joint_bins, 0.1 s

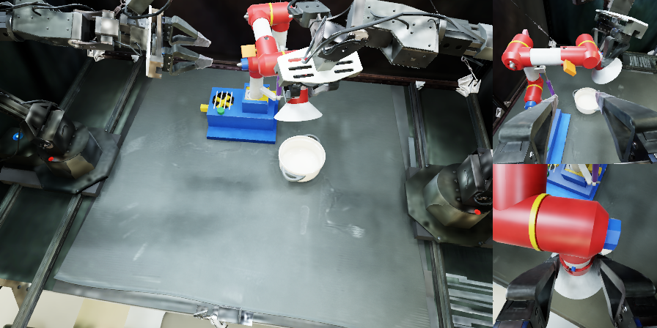R joints -2 -7 2 -15 76 66, 59 -80 284, 27 30 -92, 44 -89 -16, 41. L joints 7 -35 39 31 16 -34, 84 104 345, 26 -92 -30, -96 -28 2, 48. Camera -426 -59 777, 53 9 -84, 15 -99 -2

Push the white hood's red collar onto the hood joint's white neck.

127 126 130 130 124 124 0 128 128 128 128 128 128 194
